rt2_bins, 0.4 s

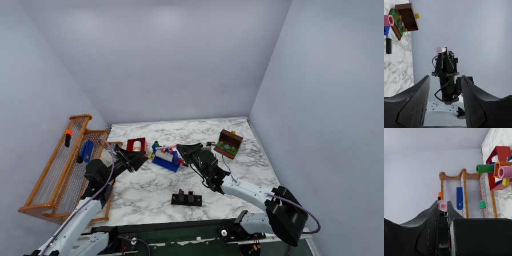R 326 -26 274, 88 47 -4, -2 -4 -100, 11. L 287 133 281, 69 -73 0, 0 0 100, 43. Camera -111 -68 879, 67 -4 -74, -8 -100 -2

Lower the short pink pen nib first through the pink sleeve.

0 128 137 127 128 128 128 255 128 128 128 128 128 128 122
